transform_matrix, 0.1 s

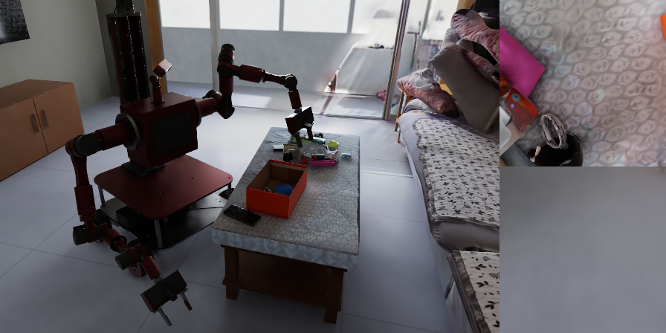R 634 -420 -274, 74 0 -67, -1 -100 -1, 92. L 614 408 177, 30 8 -95, 4 -100 -7, 89. Base. Head 40 42. Camera 1499 -979 877, -59 66 -46, 74 67 0
right matrix: 0.673 -0.009 0.739 0.634 -0.012 -1.000 -0.001 -0.420 0.739 -0.008 -0.673 -0.274; gripper: 0.092
left matrix: 0.954 0.039 0.299 0.614 0.015 -0.997 0.082 0.408 0.301 -0.073 -0.951 0.177; gripper: 0.089
base: 0.000 0.000 0.000
head: 0.704 0.734

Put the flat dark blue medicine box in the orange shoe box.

left matrix: 0.926 0.260 0.274 0.559 0.228 -0.963 0.143 0.489 0.301 -0.070 -0.951 0.168
head: 0.702 0.732
